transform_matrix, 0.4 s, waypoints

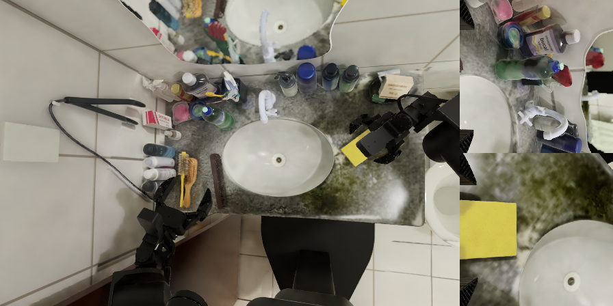R 380 -143 27, -26 33 -91, 78 63 1, 100. L 262 337 220, 78 -20 -59, -25 -97 0, 105. Camera 308 -5 982, 5 29 -95, 2 -96 -29
right matrix: -0.573 0.778 -0.257 0.380 0.707 0.628 0.327 -0.143 0.416 0.005 -0.909 0.027; gripper: 0.100
left matrix: 0.573 -0.249 0.781 0.262 -0.148 -0.968 -0.200 0.337 0.806 -0.001 -0.592 0.220; gripper: 0.105

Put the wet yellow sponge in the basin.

right matrix: -0.573 0.776 -0.263 0.375 0.704 0.631 0.326 -0.139 0.419 0.002 -0.908 0.017
